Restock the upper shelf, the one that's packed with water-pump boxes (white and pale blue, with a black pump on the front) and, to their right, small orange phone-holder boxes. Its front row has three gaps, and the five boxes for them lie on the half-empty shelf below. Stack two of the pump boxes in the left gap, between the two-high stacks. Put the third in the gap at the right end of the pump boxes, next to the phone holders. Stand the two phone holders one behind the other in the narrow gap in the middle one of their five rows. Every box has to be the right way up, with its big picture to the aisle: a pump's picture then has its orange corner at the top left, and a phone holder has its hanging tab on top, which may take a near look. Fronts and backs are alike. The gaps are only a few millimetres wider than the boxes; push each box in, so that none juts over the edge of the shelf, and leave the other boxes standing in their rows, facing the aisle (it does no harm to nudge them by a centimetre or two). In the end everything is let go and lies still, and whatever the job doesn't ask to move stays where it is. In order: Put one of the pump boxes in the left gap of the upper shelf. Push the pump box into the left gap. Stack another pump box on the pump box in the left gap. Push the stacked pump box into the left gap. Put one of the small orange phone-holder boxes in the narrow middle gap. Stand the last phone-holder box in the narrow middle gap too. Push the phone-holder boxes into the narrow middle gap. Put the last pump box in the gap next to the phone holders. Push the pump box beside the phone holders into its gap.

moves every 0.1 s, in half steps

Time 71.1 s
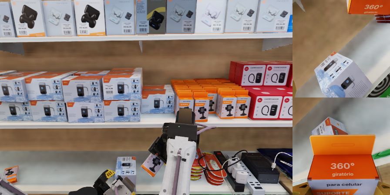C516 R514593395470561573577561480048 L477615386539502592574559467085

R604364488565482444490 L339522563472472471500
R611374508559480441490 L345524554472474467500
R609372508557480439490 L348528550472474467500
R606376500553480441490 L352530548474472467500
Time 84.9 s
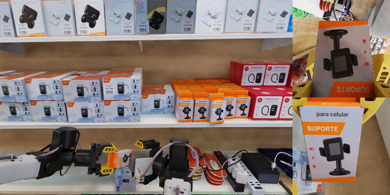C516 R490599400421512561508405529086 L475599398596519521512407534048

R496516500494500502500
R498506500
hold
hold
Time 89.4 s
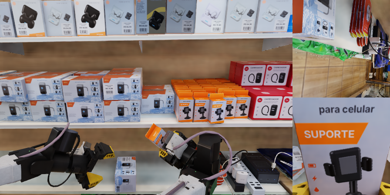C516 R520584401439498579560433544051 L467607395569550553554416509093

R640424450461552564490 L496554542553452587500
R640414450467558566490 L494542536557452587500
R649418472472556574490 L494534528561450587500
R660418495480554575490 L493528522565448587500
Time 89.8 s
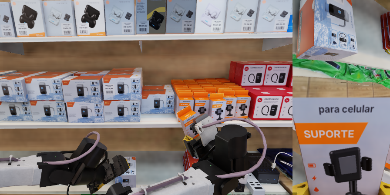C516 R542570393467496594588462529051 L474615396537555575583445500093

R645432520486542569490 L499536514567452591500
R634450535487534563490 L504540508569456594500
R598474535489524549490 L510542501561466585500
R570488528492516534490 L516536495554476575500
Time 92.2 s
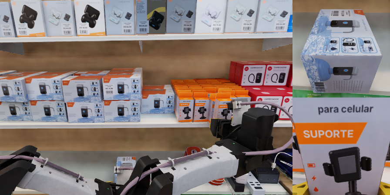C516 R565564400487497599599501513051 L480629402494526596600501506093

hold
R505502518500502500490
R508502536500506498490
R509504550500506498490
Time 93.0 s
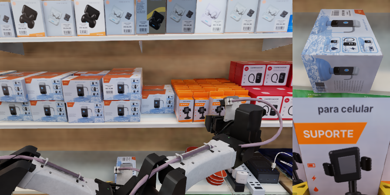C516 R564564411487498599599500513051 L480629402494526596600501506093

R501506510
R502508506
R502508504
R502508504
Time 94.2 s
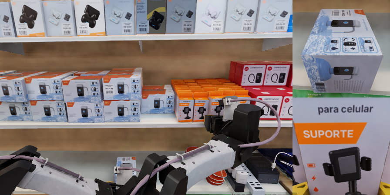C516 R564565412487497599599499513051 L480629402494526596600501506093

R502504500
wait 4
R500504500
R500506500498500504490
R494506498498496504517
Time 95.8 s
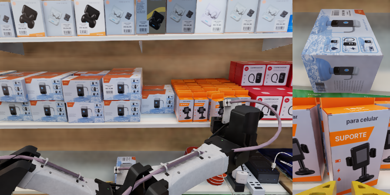C516 R563564405500499600600501500012 L480629402494526596600501506093

R508488538500510498500
R507496550500502498500
R505500550500500500500
R498492530
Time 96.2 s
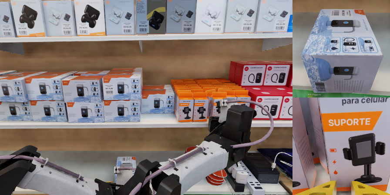C516 R565567412502502600600503498012 L480629402494526596600501506093

R495484514
R492482506
R492482504
R492482504
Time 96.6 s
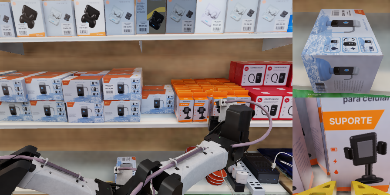C516 R565567413503502600600503497012 L480629402494526596600501506093

R492482504502496496500
R490482505502496496500
R490484501504496496500
R492486498
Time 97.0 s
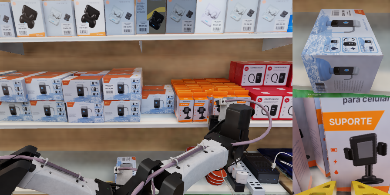C516 R565567414503502600600503497012 L480629402494526596600501506093

R492486498
R492488498
R492488498
R494490498
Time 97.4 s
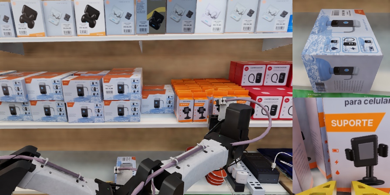C516 R565566414503501600600502497012 L480629402494526596600501506093

R494494498
R496496498
hold
hold
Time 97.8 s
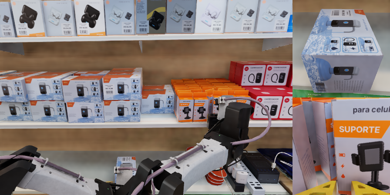C516 R564565414501500600600501499012 L480629402494526596600501506093

R502504498
R504504498
R506504496
R506504496
R506504496
R506504496
R506504498
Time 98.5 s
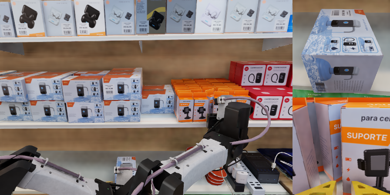C516 R563565414500500600600501500012 L480629402494526596600501506093

R506504498
R506506498
R504506500
R493514480496498504500
R484522461496494504500
R487518449496496502500
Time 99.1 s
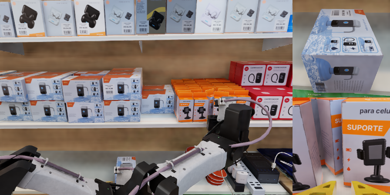C516 R563566410501500600600501499012 L480629402494526596600501506093

R489510450498494498500
R500490468496494496500
R507476484492494496500
R510460493490494495500
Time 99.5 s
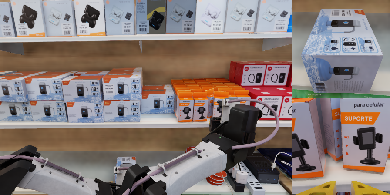C516 R563566405501504600600504499012 L480629402494526596600501506093

R508446496491496490500
R508450494491496490500
R510454495491496490500
R512456495489496491500
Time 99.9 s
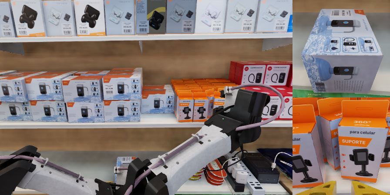C516 R564557403501512599600504498012 L480629402494526596600501506093

R510458495489496491500
R514458495489498491500
R518460495489500491500
R518464497489500491500
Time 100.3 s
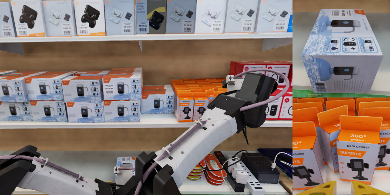C516 R564552402501519598600504498012 L480629402494526596600501506093

R518468499492498492500
R516472499494498494500
R514476501494498496500
R510486501
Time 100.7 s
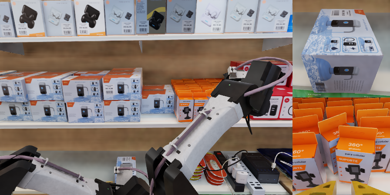C516 R565547401500524597600503499012 L480629402494526596600501506093

R512492503
R510500503
R510502503
R510504503
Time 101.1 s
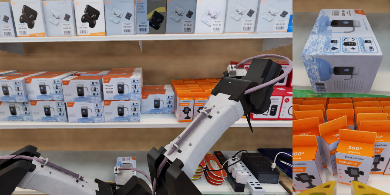C516 R565546401500524597600502499012 L480629402494526596600501506093

R510504503
R508504502
R506502500
hold
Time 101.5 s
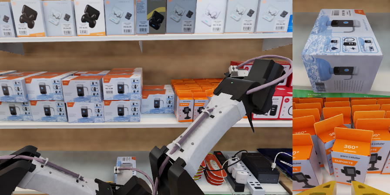C516 R567546401500525597600502499012 L480629402494526596600501506093

hold
hold
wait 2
R490514501502502506500
R482526501503506510500
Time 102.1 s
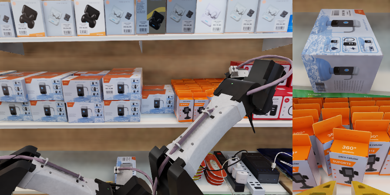C516 R567547402501524597600501499012 L480629402494526596600501506093

R472538501507508512500
R466534500509512510500
R460538504511512511500
R464544506511514511500
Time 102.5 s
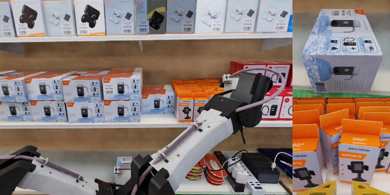C516 R564551401505518598600499495012 L480629402494526596600501506093

R466554510513514513500
R468558510513516511500
R464560510515516511500
R462558510517514509500
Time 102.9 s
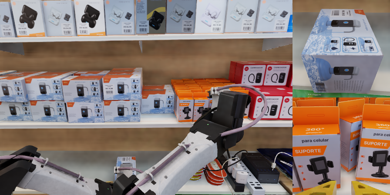C516 R555558403508506599600497492012 L480629402494526596600501506093

R473556515511512511500
R485556523505512514500
R489536527503508510500
R483516523504504506500
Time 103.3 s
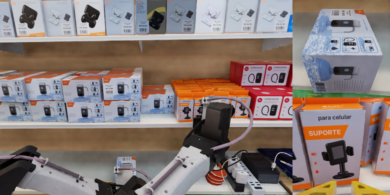C516 R551564407510502600600500490012 L480629402494526596600501506093

R487504513504504504500
R494508506502504504500
R500512502500506506500
R498512502500504506500
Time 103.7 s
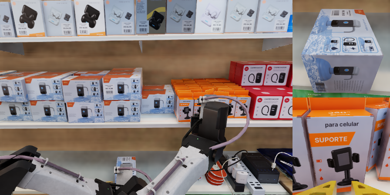C516 R550563408510501599599499490012 L480629402494526596600501506093

R496512502500504506500
R496512502
R498508500
hold
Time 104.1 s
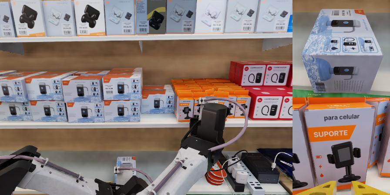C516 R550565408512501599599501488012 L480629402494526596600501506093

hold
hold
hold
hold
R507510514
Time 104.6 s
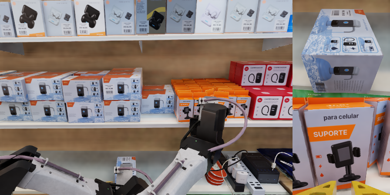C516 R550564408512500599599501488012 L480629402494526596600501506093

R513518527498502500500
R514520533
R512518531
R511510527498502500500
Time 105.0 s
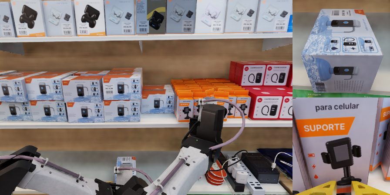C516 R551567412512501599599502488012 L480629402494526596600501506093

R507500524502502496500
R499492518506500496500
R495488516506498494500
R497494510
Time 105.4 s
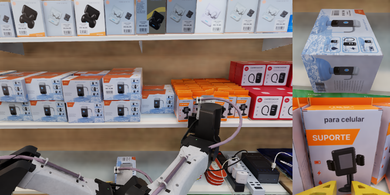C516 R550564415511497599599499489012 L480629402494526596600501506093

R500502508
R502504506
R502504506
R502504506
R502504506
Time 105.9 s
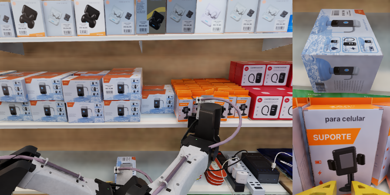C516 R550565416511497599599499489012 L480629402494526596600501506093

hold
hold
hold
hold
hold
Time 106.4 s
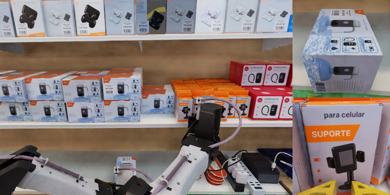C516 R550565416511497599599499489012 L480629402494526596600501506093

R500496500
hold
R500496500
R500496498
R500496498
R498496498
R500496498
R500496498
R500496498
R500496498
R500496498
R500496498
R500496498
R500496500
R491486476504498498500
R482476455506494498500
R477478443506492496500
R479486445502490496500
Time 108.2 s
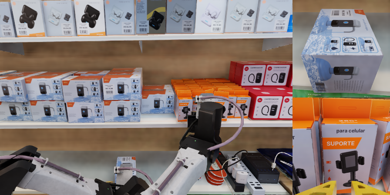C516 R548560410510493599599496490012 L480629402494526596600501506093

R498484464494488496540
R515474479488486497540
R529452482486486495540
R535450482482486495524
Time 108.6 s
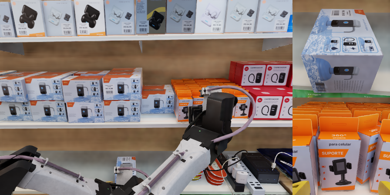C516 R552554405507500600600496493067 L480629402494526596600501506093

R539456484480488495513
R537458486480488495500
R533462486484488495500
R529460486488488493500
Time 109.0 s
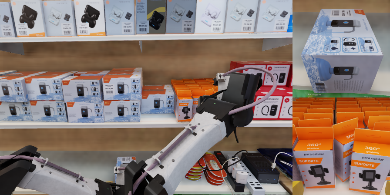C516 R560548403504514599600498496074 L480629402494526596600501506093

R527468489488490495500
R530474490488492497500
R530496496490494501500
R532514500490496507500
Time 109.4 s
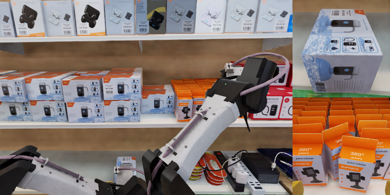C516 R565544401502522598600499498074 L480629402494526596600501506093

R520520501492496506500
R514514501496498504500
R506506498
R502504496
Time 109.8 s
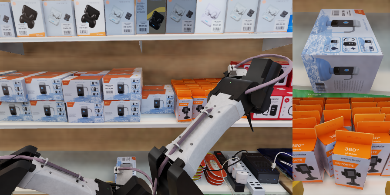C516 R566546402501524597600500499074 L480629402494526596600501506093

R502504496
R502506498
R502506498
R502504500
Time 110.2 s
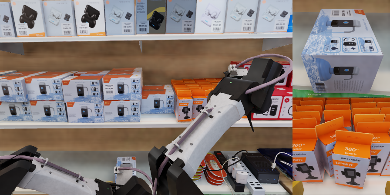C516 R566545401501524597600501499074 L480629402494526596600501506093

R502506500
R502504502
R502504502
R502504502
R502504502
R502504500
R502504500
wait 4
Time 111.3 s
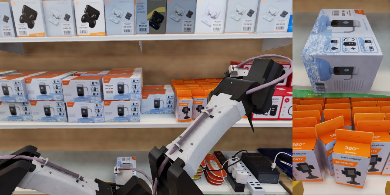C516 R567546401500524597600502499074 L480629402494526596600501506093

hold
hold
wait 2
R496518498500502502492
R494536496500502506492
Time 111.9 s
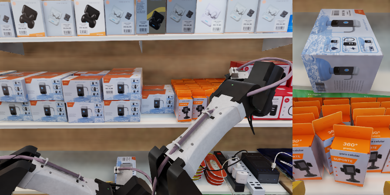C516 R567549402500525597600503499069 L480629402494526596600501506093

R494540496502506504495
R494532494506508502500
R494530496508512500500
R498534500506512504500
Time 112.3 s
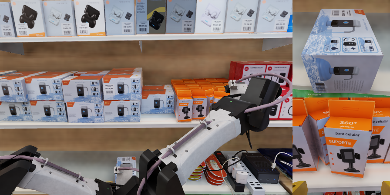C516 R568557402502522598600502497067 L480629402494526596600501506093

R502538504506514506500
R505538510506514506500
R507542524506514508500
R510544536506514508500
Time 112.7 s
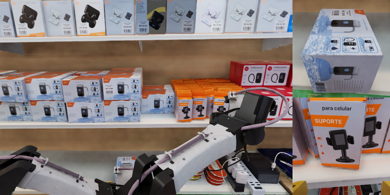C516 R570565404507518598600502492067 L480629402494526596600501506093

R502514536510510503500
R494484532514506497500
R489470521512504495500
R491480511506504500500
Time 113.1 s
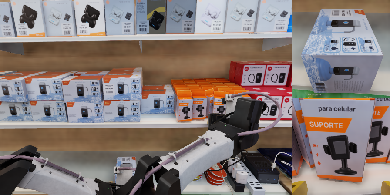C516 R570566409508512599600501492067 L480629402494526596600501506093

R492488502
R494488502
R492488502
R492488502
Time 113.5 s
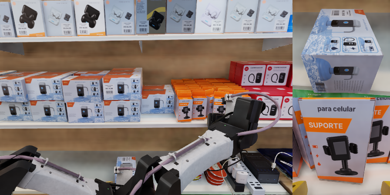C516 R570565409509512599600502491067 L480629402494526596600501506093

R494488500
R496490498
R498494500
hold
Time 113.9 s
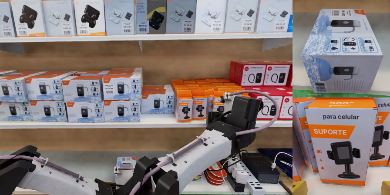C516 R569564409510511599599501490067 L480629402494526596600501506093

hold
hold
hold
R507494512
R513488521502502498500
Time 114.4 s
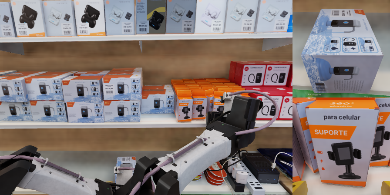C516 R569564410510511599599501490067 L480629402494526596600501506093

R515492527500502500500
R515498527
R511496523
R507494522
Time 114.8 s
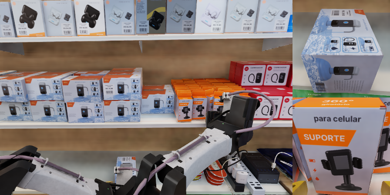C516 R570565414510512599599502490067 L480629402494526596600501506093

R503492520
R499488518502500498500
R501488512
R504488508
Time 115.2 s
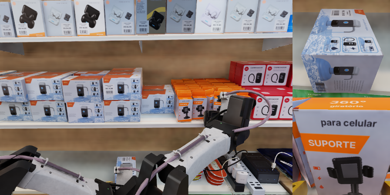C516 R569565416509512599600502490067 L480629402494526596600501506093

R506488506
R506488504
R506490506
R506488504
